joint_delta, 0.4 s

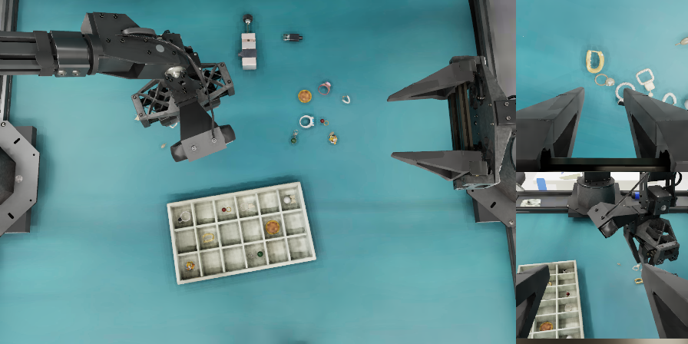R joints -2 -54 71 -1 -12 1, 4 -181 274, 1 100 -9, 100 -1 0, 64. L joints 16 15 19 0 58 85, 105 103 53, -1 2 -100, -36 93 3, 28. Camera -152 -8 794, 20 0 -98, -2 -100 0

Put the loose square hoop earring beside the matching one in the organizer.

L501498505499493504499
